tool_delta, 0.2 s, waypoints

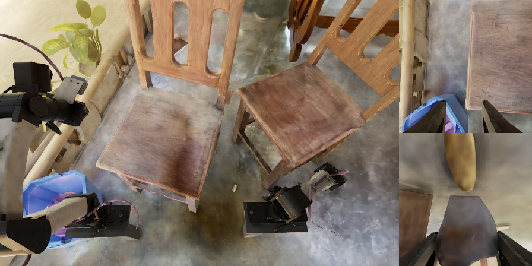R 373 1305 312, -41 82 39, -68 1 -73, 49. L -364 587 393, 4 85 53, 95 12 -27, 30. Camera 1367, 0 88 47, 100 0 0

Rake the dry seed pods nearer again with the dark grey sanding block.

R496513507500497501458 L500500500500500500499
